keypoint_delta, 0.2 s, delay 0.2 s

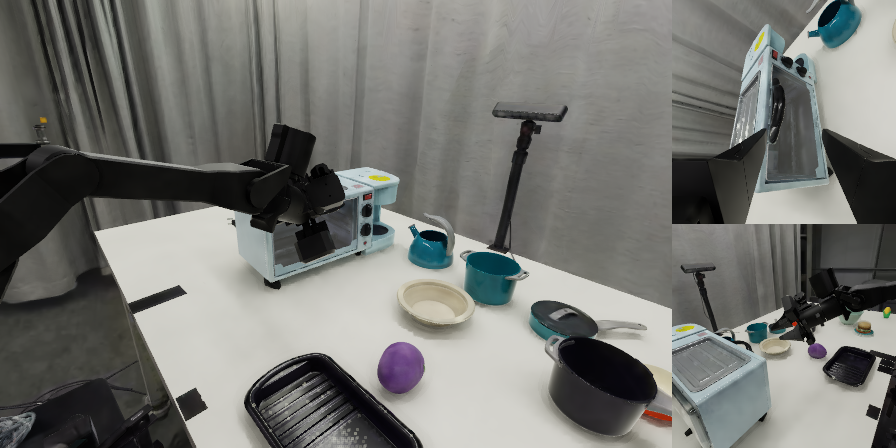R -43 228 618, 24 43 87, 36 79 -49, 51. Camera 448, 0 38 93, 100 -1 0

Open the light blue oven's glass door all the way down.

R506508517499482505494497507
